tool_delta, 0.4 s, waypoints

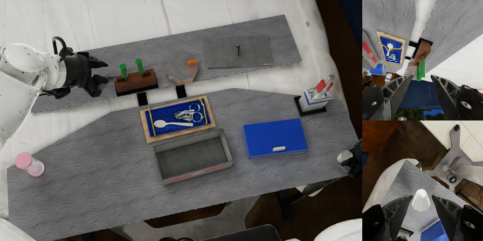R 456 975 271, -13 98 12, -68 0 -73, 50. L -187 830 461, 57 70 42, -59 0 81, 42. Camera 1143, 0 93 36, 100 0 0

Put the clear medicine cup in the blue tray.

R501500504500501500474 L500500500500500500501
